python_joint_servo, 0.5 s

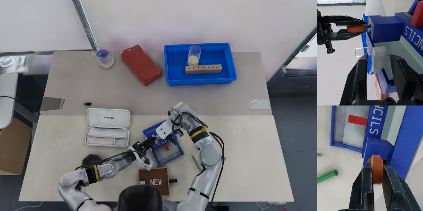R joints -92 -48 76 36 14 -14 92, 331 -125 129, -9 12 -99, 81 58 0, 8. L joints -57 54 -77 -24 25 17 2, 294 -43 117, 54 -82 -21, -11 18 -98, 25. Camera 36 -45 1039, 42 -3 -91, -7 -100 0
right.servo_j([-1.601, -0.845, 1.328, 0.623, 0.243, -0.240, 1.601])
right.gripper.move(0.008)
left.servo_j([-0.989, 0.937, -1.339, -0.414, 0.441, 0.289, 0.039])
left.gripper.move(0.025)

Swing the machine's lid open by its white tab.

right.servo_j([-1.650, -0.890, 1.368, 0.524, 0.283, -0.004, 1.579])
right.gripper.move(0.026)
left.servo_j([-0.965, 0.943, -1.251, -0.414, 0.235, 0.239, 0.028])
left.gripper.move(0.017)
